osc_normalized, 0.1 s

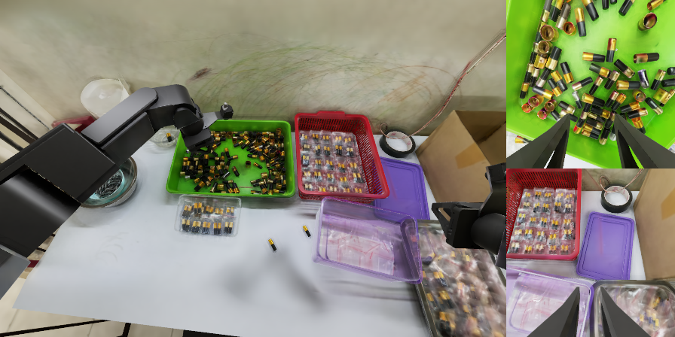R 371 -342 177, 66 -2 -75, -3 -100 0, 20. L 593 163 80, 10 -12 -99, -92 -39 -5, 45. Base. Camera 217 23 593, 50 1 -86, 0 -100 0

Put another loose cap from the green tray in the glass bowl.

[0.000, 0.000, 0.000, 0.000, 0.000, 0.000, 0.57, -0.051, -0.119, -0.037, 0.004, 0.009, 0.028, 0.07, 0.000, 0.000, 0.000]
